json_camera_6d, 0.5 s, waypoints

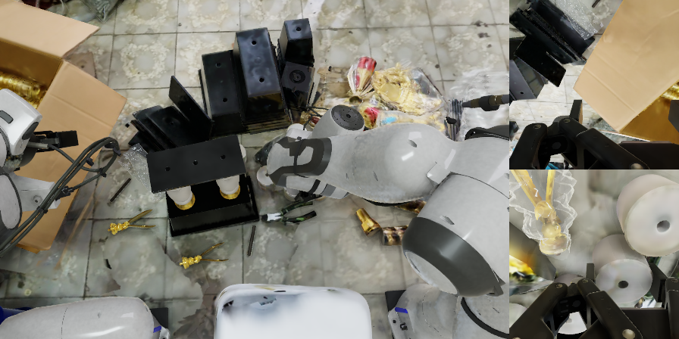R 105 47 1159, -22 44 87, 37 86 -34, 56. L -384 -54 820, -1 -13 99, -100 8 0, 88. Camera 1134, -2 -36 -93
{"right": {"position": [0.105, 0.047, 1.159], "rotation": [0.902, -0.248, 0.354, 0.371, 0.864, -0.341], "gripper": 0.056}, "left": {"position": [-0.384, -0.054, 0.820], "rotation": [0.084, 0.988, 0.129, -0.996, 0.084, 0.005], "gripper": 0.088}}

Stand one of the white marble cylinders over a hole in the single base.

{"right": {"position": [0.072, -0.084, 1.004], "rotation": [0.927, -0.180, 0.329, 0.298, 0.886, -0.356], "gripper": 0.016}, "left": {"position": [-0.384, -0.054, 0.820], "rotation": [0.084, 0.988, 0.129, -0.996, 0.084, 0.005], "gripper": 0.088}}
